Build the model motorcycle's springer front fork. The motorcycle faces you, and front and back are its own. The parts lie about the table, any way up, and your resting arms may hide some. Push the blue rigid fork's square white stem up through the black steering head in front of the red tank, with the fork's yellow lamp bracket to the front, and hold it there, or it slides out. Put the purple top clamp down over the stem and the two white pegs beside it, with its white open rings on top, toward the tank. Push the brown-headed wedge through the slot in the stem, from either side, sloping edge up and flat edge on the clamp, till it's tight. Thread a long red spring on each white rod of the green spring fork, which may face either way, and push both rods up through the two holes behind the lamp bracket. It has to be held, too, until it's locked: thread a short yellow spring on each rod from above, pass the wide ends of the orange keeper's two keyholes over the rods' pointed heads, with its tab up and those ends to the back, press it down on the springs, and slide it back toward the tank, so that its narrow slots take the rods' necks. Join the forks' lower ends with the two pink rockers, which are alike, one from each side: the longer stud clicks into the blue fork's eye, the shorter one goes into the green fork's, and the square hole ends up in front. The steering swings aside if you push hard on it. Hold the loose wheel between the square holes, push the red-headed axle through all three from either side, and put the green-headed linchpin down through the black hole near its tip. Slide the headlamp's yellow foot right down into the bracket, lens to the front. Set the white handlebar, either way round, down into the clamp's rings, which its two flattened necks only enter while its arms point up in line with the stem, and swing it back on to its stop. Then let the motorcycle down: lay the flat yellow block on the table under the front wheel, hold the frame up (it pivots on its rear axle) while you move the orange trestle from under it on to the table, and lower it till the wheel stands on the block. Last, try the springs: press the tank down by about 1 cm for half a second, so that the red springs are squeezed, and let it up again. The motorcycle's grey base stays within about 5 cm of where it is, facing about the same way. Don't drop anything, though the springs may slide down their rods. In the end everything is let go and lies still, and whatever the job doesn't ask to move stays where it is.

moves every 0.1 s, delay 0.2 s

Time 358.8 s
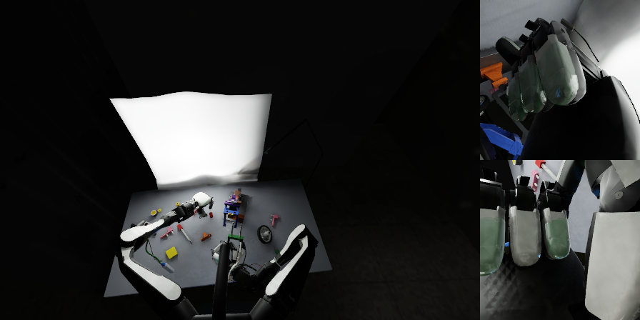C552 R487763321506584554599502485009 L454786375545587478544500590035

L498501500
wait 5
L502504499
L505508499
L508510497
L510511496
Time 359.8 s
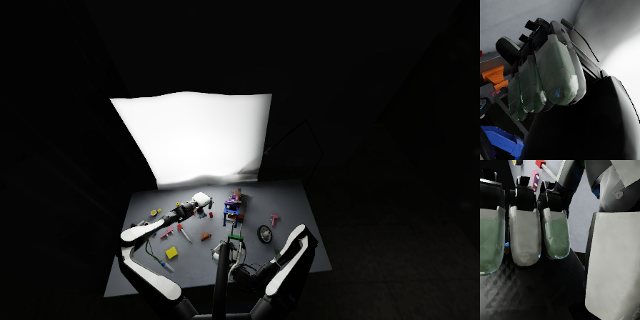C552 R487763321506584554599502485009 L452787375543587478544500590035

L509511496
L508509496
L507507497
L506506497
L505507498500500499500
